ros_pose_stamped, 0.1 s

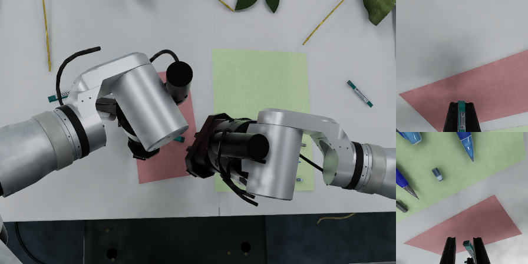R 238 49 50, 14 26 -95, -88 48 0, 21. L 261 134 44, -3 -10 -99, 97 -24 0, 8. Camera 142 201 860, 14 -19 -97, -1 -98 19
right_pose: {position: {x: 0.2379, y: 0.0493, z: 0.0500}, orientation: {x: -0.502, y: 0.851, z: 0.079, w: 0.129}}
right_gripper: {position: 0.0211}
left_pose: {position: {x: 0.2615, y: 0.1337, z: 0.0437}, orientation: {x: 0.787, y: 0.615, z: -0.043, w: 0.032}}
left_gripper: {position: 0.0082}

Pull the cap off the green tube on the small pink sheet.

right_pose: {position: {x: 0.2381, y: 0.0491, z: 0.0500}, orientation: {x: -0.503, y: 0.851, z: 0.078, w: 0.129}}
right_gripper: {position: 0.0220}
left_pose: {position: {x: 0.2701, y: 0.1337, z: 0.0426}, orientation: {x: 0.828, y: 0.559, z: -0.045, w: 0.028}}
left_gripper: {position: 0.0000}
